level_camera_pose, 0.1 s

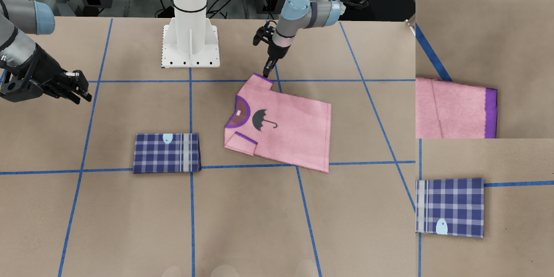R -331 558 372, 30 95 1, -95 30 -4, 37. L 302 764 673, -1 100 0, 51 0 86, 37. Camera 809, 5 91 41, 100 -5 0
R417639343530595501405530496037 L575691418499600500551500586037

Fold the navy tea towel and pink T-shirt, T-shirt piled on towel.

L574698419499600500551500586033
